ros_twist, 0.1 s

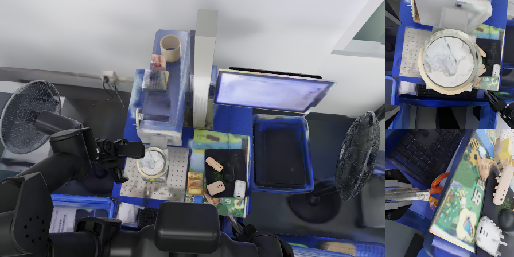R 117 -231 -59, 58 44 -69, 53 -84 -9, 21. L 271 228 389, 3 -28 -96, -99 -10 0, 107. Camera 50 -12 1362, 36 2 -93, 9 -100 1

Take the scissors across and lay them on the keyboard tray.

right_twist: {linear: {x: 0.011, y: -0.009, z: -0.002}, angular: {x: -0.01, y: -0.02, z: -0.03}}
right_gripper: {position: 0.000}
left_twist: {linear: {x: 0.005, y: -0.022, z: -0.004}, angular: {x: -0.03, y: 0.00, z: -0.03}}
left_gripper: {position: 0.106}
